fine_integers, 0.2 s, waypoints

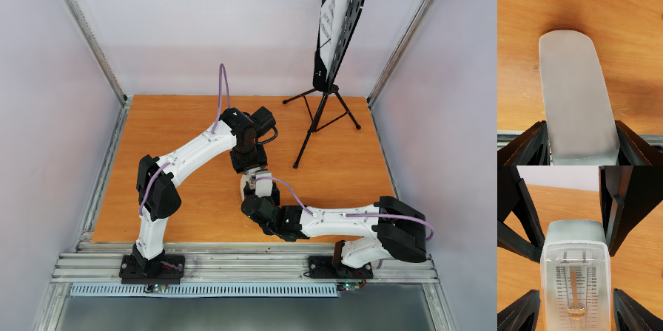R 230 -30 161, 90 20 -38, 22 -98 1, 53. L 269 -18 183, 3 -19 -98, 22 -96 19, 48. Camera -172 6 942, 51 -1 -86, 0 -100 1
22994,-3003,16059,-25041,-2844,-16738,5346,26945,-1764,18331,29275,3370,89,4803

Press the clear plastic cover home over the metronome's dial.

22944,-2865,16179,-25000,-2790,-16719,8192,27257,-1642,18329,29327,3482,239,3820
